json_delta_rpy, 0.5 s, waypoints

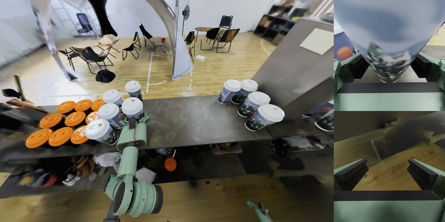R 720 -429 -728, 72 -1 -70, -1 -100 0, 75. L 748 607 87, 79 51 -35, 54 -84 1, 68. Base. Camera 549 354 483, 56 24 -79, 37 -93 -1

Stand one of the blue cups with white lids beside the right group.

{"right": {"position": {"x": -0.3, "y": 0.0, "z": -0.2}}, "left": {"position": {"x": 4.8, "y": -8.5, "z": 5.4}, "rotation": {"roll": 0.2, "pitch": -0.6, "yaw": -0.4}, "grip": 0.85}, "base": {"forward": 0.0, "left": 0.0, "turn_left": -0.1}}
